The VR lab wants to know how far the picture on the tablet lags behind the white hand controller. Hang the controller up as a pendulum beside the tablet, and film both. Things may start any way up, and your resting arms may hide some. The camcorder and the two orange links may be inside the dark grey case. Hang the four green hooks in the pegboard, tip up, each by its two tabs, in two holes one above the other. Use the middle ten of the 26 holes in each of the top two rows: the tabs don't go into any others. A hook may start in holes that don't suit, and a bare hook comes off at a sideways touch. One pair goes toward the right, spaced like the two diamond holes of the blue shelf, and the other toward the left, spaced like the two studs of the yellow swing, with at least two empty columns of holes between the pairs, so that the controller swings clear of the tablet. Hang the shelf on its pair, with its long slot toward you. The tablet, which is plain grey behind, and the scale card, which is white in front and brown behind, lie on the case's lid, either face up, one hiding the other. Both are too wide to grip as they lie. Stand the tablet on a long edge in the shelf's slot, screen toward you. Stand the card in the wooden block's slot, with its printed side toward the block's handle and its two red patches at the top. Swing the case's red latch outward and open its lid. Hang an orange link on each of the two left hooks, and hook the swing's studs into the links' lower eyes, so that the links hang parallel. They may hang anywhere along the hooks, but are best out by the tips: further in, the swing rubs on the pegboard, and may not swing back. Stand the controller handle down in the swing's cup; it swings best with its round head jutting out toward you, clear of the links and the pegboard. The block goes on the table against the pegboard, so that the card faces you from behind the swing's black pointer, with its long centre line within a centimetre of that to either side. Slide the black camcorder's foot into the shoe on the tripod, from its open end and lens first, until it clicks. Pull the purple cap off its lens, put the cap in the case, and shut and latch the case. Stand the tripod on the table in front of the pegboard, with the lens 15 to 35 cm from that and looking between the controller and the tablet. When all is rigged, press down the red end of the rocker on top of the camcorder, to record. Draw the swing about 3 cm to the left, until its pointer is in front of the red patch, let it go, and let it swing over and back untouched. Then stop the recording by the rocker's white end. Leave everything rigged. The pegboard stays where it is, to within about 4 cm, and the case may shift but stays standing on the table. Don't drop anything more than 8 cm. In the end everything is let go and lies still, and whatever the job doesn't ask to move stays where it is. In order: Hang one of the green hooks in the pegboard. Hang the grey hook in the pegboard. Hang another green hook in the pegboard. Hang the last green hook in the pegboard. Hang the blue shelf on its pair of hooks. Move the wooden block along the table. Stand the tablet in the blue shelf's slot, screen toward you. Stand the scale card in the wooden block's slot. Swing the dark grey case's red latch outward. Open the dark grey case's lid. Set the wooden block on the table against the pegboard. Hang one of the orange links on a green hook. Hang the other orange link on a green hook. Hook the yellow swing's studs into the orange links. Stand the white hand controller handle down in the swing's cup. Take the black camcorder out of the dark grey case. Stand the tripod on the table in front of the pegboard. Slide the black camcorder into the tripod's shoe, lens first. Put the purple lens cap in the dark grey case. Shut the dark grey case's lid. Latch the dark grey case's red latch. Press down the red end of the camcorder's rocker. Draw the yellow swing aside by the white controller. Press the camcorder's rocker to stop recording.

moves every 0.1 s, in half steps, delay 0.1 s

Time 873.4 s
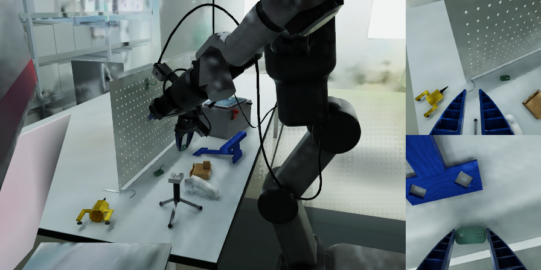C518 R477633600483598514438500422043e540535623 L462566493439557555567500574018e542485419

R500502500500498500460
R500502500500500500460
R502502500500500500460
hold
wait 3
R502476498498502500490 L508498523500510504511
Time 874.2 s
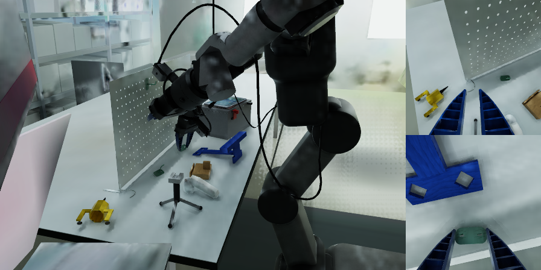C518 R477633600483598514438500421043e540534625 L462566493439557555567500574018e542486419

R504450496496502500490 L519496546501520510511
R508440479478510500490 L525496566503526514506
R516444460460520500490 L528496573506528515500
R523440451446534500490 L530494579506528519500
R528432443437544497490 L531492583506528521500
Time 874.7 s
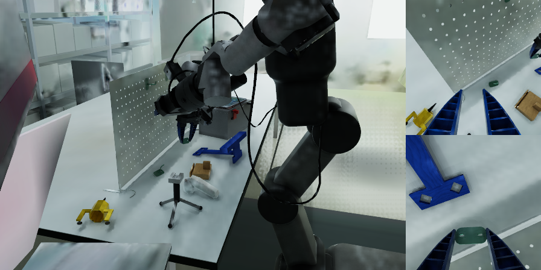C518 R483618590485597484424478439043e548531635 L469566510446547570582510556028e539497418

R522430443435550493490 L534490593507532525500
R518430446437552491490 L537490601509536527500
R511432451438552488490 L534490597511532525500
R509434453436552485490 L529492585509526525500
R504438457438552480490 L525494570506522521500
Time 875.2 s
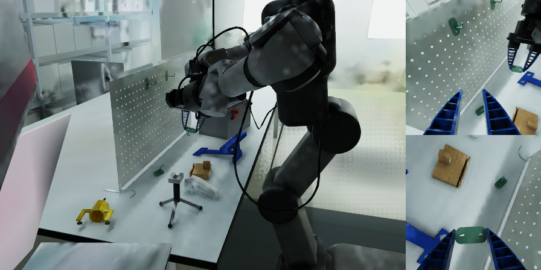C518 R487602576478579443405468493043e562533643 L477564532458531585590526535028e536513419

R500440460437550478490 L522496558506518517500
R494440460437548476490 L509498529505508510500
R492444463437548472490 L503500508
R488444461435546473490
R488444463435544471490e553554468
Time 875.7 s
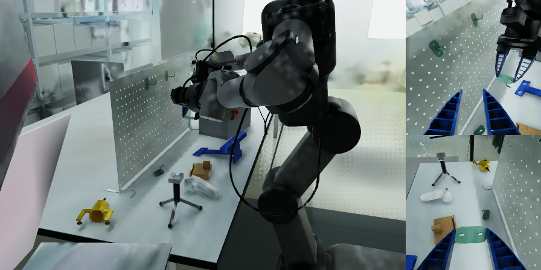C518 R486586566460544420411504546043e575541642 L480563539462525589590532529028e535522422

R485444467434540469490
R479442468432538469490
R475446468430536467490
R475446468430532467490
R473450473437526470490
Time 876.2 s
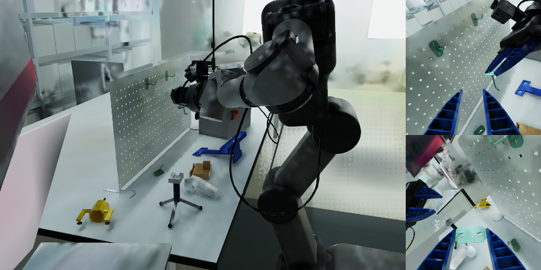C518 R479571556438505421443566549043e585554631 L480563539462525589590532529028e535522422

R473454477443522474490
R476462482453516477490
R480468484462512482490
R489480491479506492490
R499492494494500499490
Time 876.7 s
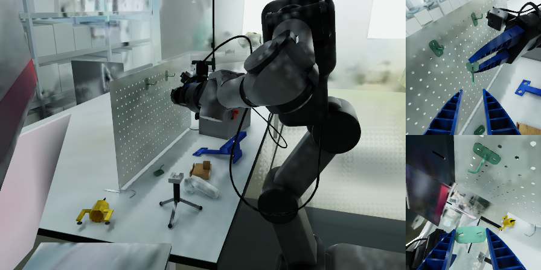C518 R475563553430492430460587530043e588560623 L480563539462525589590532529028e534522422

hold
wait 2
L490506519
L480512538
L482508540
L487506533
